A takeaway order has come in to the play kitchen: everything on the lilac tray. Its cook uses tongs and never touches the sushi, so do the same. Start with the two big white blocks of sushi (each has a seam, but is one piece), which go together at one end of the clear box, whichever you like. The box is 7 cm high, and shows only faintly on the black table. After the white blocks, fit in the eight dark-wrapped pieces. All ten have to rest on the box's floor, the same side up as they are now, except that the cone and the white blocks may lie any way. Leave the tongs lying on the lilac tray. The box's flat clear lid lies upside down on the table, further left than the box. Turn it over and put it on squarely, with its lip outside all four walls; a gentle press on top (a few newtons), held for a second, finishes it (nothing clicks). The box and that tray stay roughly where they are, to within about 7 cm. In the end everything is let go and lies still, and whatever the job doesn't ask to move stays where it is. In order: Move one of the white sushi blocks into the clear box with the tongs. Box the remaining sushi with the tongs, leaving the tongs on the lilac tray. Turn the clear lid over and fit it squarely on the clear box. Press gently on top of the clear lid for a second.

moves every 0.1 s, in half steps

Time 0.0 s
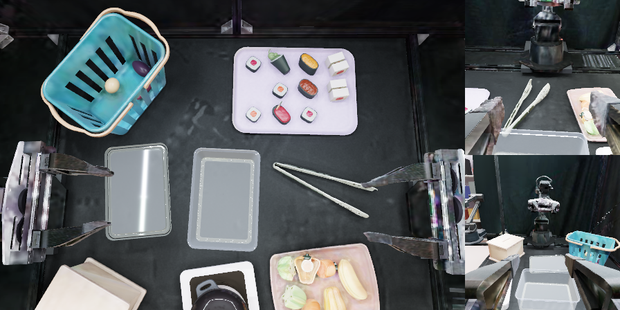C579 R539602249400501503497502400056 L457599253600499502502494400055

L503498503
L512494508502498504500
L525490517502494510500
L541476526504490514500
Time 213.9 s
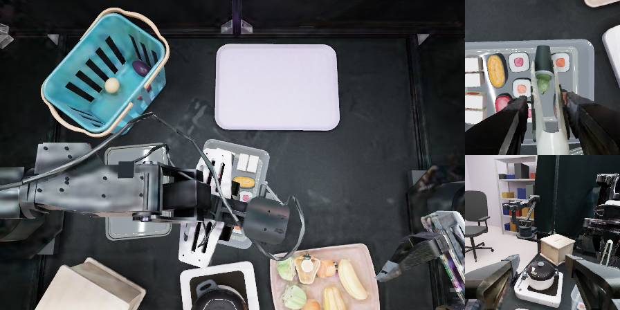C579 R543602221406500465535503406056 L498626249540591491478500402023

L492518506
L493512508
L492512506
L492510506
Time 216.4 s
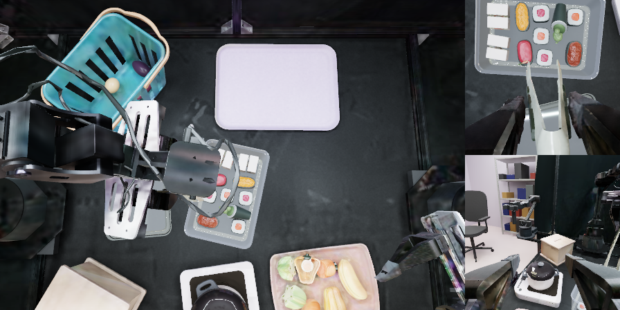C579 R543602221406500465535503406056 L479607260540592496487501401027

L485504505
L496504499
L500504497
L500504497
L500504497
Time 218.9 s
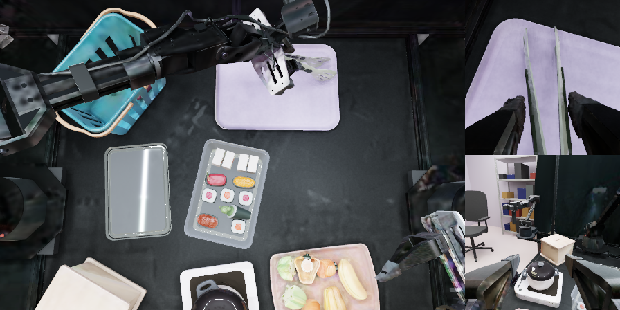C579 R543602221406500465535503406056 L530642323570567524532500405026

L434532482499498502500
L435534483496498507500
L441544483494498513500
L448550486494498516500
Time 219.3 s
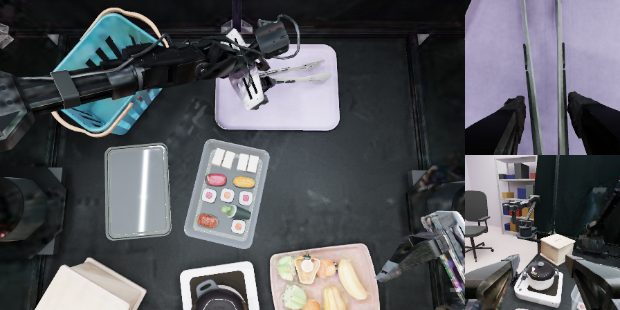C579 R543602221406500465535503406056 L519653319566572523533500406026

L461550490497500516500
L470546492497500513500
L477552496495500514500
L481562497495498514500
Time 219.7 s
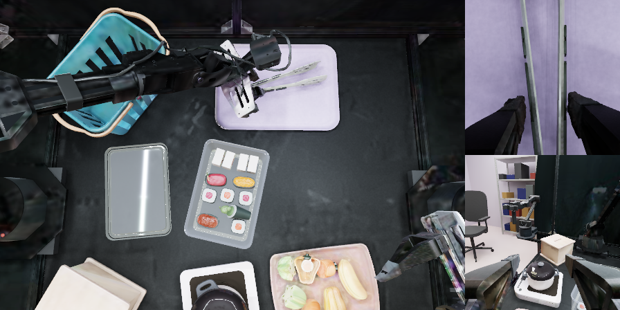C579 R543602221406500465535503406056 L513662317559578521532500405026

L483560498495498514500
L489554498497498513500
L491534498498500509500
L498514499
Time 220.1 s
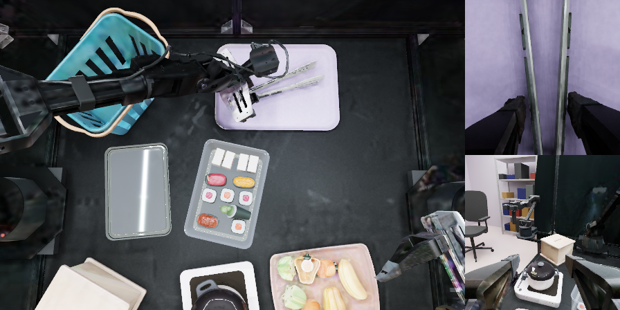C579 R543602221406500465535503406056 L511670317553582519534500406026

L501508498
L501508498
L501508498
L501506498
L501506498
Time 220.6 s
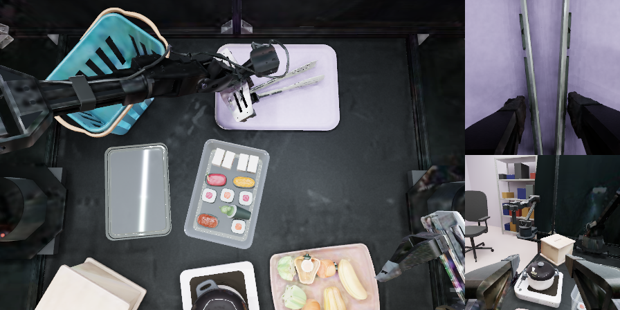C579 R543602221406500465535503406056 L511670317553582519533501406026

L500506497
L500506497
L500506497
L500506497
L500506497
L500506497
L500506497
L500506497499500502520
L500506497500500500520
L501500498500500500512
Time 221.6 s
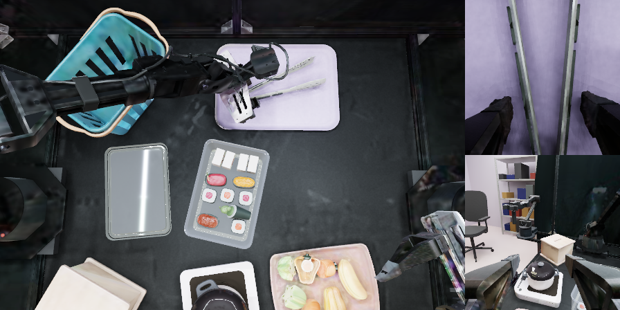C579 R543602221406500465535503406056 L510672317552583519533501406043

L504490501
L502492501
L502494501
L503492500
L503472500
L503452500
